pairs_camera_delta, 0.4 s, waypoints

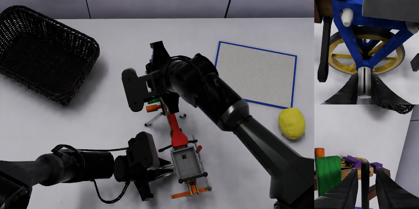R -10 -58 824, -34 -8 94, -24 -96 -17, 19. L 20 149 898, 81 9 58, 25 84 -48, 13. Camera 931, 0 -40 -92

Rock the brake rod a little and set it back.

R: position x=+22 y=+15 z=-26 rotation rx=-7.7 ry=-2.4 rz=+13.0 grip=-1 | L: position x=+0 y=+0 z=+0 grip=-13
